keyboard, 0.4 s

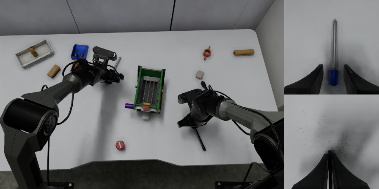R 185 832 245, -2 100 4, 94 1 33, 5. L -143 809 441, 17 87 45, 94 0 -35, 34. Camera 853, -1 92 40, 100 1 0

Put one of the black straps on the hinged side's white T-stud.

R> a12 r38 w4 e2 j3 x5 L> d20 r50 s36 q3 l7
